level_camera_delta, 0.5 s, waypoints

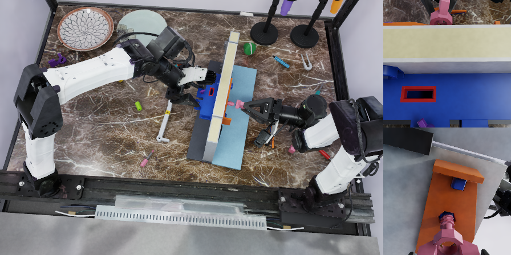R 180 781 395, -98 0 22, -6 -96 -26, 47. L 32 762 422, 69 71 -15, -21 0 -98, 59. Camera 926, 2 92 39, 100 -2 0

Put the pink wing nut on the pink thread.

R498501498499499500489 L500500500500500500488
